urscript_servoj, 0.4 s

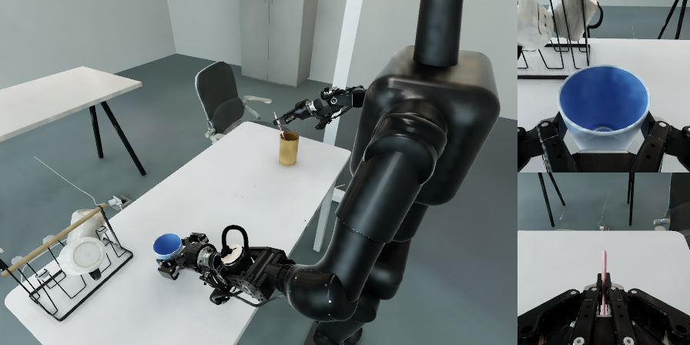R joints 16 -37 63 87 65 -22 12, 488 -324 175, 82 13 -56, 10 -99 -9, 6. L joints -9 17 -63 -63 -46 -4 -9, 476 343 70, 91 1 -42, 2 -100 1, 75. Camera 5 635 736, 40 -68 -61, -86 -51 0
servoj([0.2776, -0.6488, 1.0986, 1.5141, 1.1354, -0.3917, 0.2012]) # right
rq_move(239) # right
servoj([-0.1509, 0.2912, -1.1043, -1.1025, -0.7965, -0.0677, -0.1572]) # left
rq_move(37) # left

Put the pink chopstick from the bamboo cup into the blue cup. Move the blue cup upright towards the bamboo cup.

servoj([0.2999, -0.6585, 1.1120, 1.5258, 1.1548, -0.4262, 0.2115]) # right
rq_move(255) # right
servoj([-0.1468, 0.2966, -1.1072, -1.1208, -0.7984, -0.0573, -0.1635]) # left
rq_move(155) # left
